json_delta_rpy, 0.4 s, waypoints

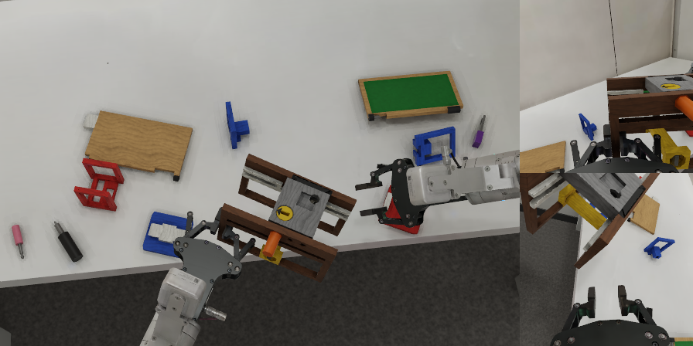R 523 -100 137, 15 81 -57, 94 6 33, 28. L 501 97 177, 87 -49 -3, -49 -87 -7, 9. Camera 193 89 1060, 38 -5 -92, -12 -99 0

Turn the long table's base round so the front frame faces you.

{"right": {"position": {"x": 0.8, "y": 5.6, "z": 3.0}, "rotation": {"roll": -1.7, "pitch": 2.7, "yaw": 0.8}}, "left": {"position": {"x": -3.6, "y": -5.5, "z": 18.2}, "rotation": {"roll": 2.6, "pitch": 0.9, "yaw": -17.1}, "grip": 0.00}}
